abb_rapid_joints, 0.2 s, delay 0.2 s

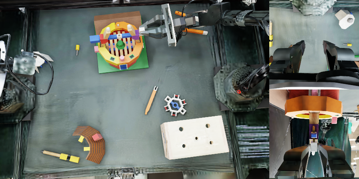R joints -52 5 46 112 61 36, 192 -79 188, -9 98 -17, -100 -10 -2, 13. L joints -1 -38 25 0 103 -2, 4 326 273, 1 0 -100, 100 1 1, 37. Camera -191 -26 901, 23 -2 -97, -5 -100 0
T_ROB_R: MoveAbsJ [-51.6,4.5,45.6,111.5,61.5,36.1], vmax, fine, tool0;
T_ROB_R: g_MoveTo 12.9;
T_ROB_L: MoveAbsJ [-0.6,-38.2,25.4,0.3,102.7,-1.6], vmax, fine, tool0;
T_ROB_L: g_MoveTo 36.7;

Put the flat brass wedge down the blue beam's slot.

T_ROB_R: MoveAbsJ [-51.4,4.3,45.6,111.0,60.8,36.7], vmax, fine, tool0;
T_ROB_R: g_MoveTo 0.0;
T_ROB_L: g_MoveTo 37.9;
